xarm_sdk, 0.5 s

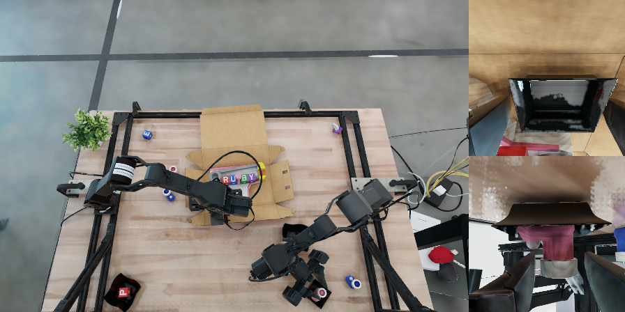R -291 -253 43, -57 -67 -47, 76 -65 1, 37. L 16 73 22, 37 3 -93, -7 100 0, 70. Camera -305 10 1041, 43 0 -90, -1 -100 0
right.set_servo_cartesian([-291.4, -253.1, 42.7, 179.2, 62.0, 49.0])
right.set_gripper_position(397)
left.set_servo_cartesian([15.6, 73.2, 21.5, 180.0, 21.8, -175.8])
left.set_gripper_position(747)

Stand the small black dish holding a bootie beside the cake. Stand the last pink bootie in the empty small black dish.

right.set_servo_cartesian([-283.8, -241.5, 67.8, 193.5, 47.0, 80.2])
right.set_gripper_position(770)
left.set_servo_cartesian([30.9, 104.1, 80.3, 180.0, 21.6, -156.3])
left.set_gripper_position(502)
